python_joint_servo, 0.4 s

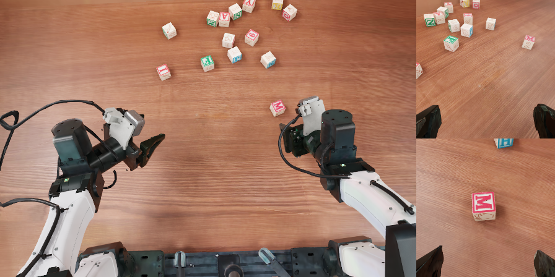R joints 6 78 23 14 -10 -6, 330 -183 81, 71 24 -66, 29 -96 -4, 71. L joints 9 69 25 3 51 28, 299 166 160, 61 -69 -40, -72 -69 8, 67. Camera 30 19 905, 31 2 -95, -2 -100 -3
right.servo_j([0.111, 1.362, 0.403, 0.239, -0.166, -0.098])
right.gripper.move(0.071)
left.servo_j([0.163, 1.208, 0.445, 0.058, 0.884, 0.485])
left.gripper.move(0.067)

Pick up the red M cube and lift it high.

right.servo_j([0.120, 1.448, 0.475, 0.253, -0.206, -0.171])
left.servo_j([0.200, 1.307, 0.521, 0.075, 1.022, 0.610])
left.gripper.move(0.066)
